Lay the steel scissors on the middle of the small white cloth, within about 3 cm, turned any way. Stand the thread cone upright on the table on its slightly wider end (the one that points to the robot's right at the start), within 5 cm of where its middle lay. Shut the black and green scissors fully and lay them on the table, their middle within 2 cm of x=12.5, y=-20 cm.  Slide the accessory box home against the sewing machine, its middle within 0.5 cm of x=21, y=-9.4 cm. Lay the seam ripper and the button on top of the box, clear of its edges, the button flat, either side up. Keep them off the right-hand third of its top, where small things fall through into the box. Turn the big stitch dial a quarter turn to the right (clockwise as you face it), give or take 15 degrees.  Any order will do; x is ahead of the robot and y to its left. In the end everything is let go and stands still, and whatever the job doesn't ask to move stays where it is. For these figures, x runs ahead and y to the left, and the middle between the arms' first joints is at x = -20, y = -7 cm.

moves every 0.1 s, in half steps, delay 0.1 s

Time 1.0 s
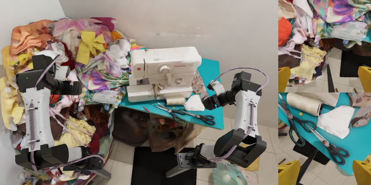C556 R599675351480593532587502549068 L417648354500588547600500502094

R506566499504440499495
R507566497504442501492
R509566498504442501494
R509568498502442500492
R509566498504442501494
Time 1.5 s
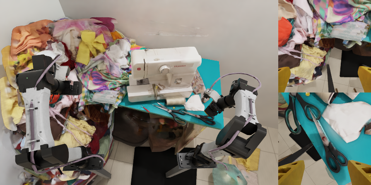C556 R602689349471594520565504576055 L417648354500588547600500502094

R509568496502444500492
R511566494502446498494
R509546496502460498500
R505542495502466498495
R504540499502470498495
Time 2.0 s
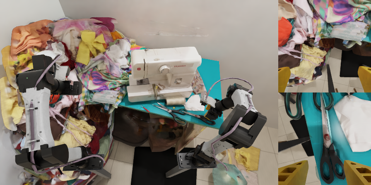C556 R603701349466594511540504592045 L417648354500588547600500502094

R503542496500472498500
R501540496498476498500
R498526498500482498500
R498522500500490500500
R498520502502494500500
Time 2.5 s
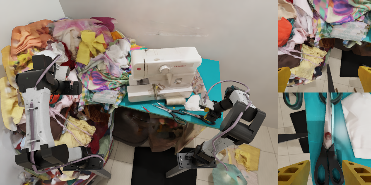C556 R604706349466594507529503596043 L417648354500588547600500502094

R495524503
R493524503
R493524505500498500500
R491520504
R492514500
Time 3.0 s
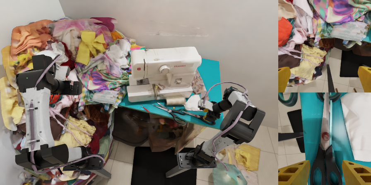C556 R604710350467594509528501596043 L417648354500588547600500502094

R494510499
R494510499
R496508501
R494508499
R496506499
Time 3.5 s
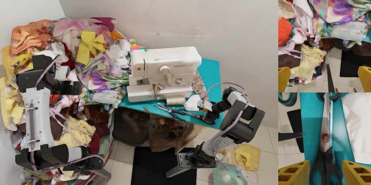C556 R604711350467594508527501596043 L417648354500588547600500502094

R498504500
hold
hold
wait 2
R495512503
R491524504500502500500
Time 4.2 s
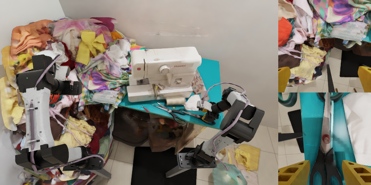C556 R604712350467594508527501596043 L417648354500588547600500502094

R489526502
R490522498
R494518501
R494516501
R494514501
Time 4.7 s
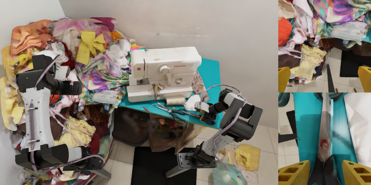C556 R602717351467594508528501596043 L417648354500588547600500502094

R494514501
R494514501
R494510499
R496504499
hold
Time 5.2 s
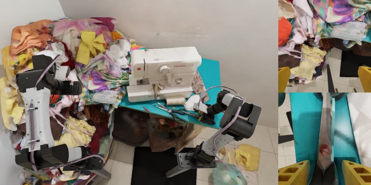C556 R601719351467594508528502596043 L417648354500588547600500502094

hold
hold
R500500502502502500460
R500500502502502500460
R498500500500502500469
R498500500500502500469
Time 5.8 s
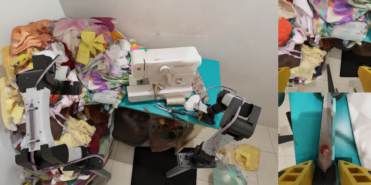C556 R601719351467594508528502596032 L417648354500588547600500502094

R498500500500502500469
R513470508507502497490
R526442515511504494490
R549434519511510496490
R569428523513516496490
R576442537515528497490
R565458543514536499490
R554470547512542502490
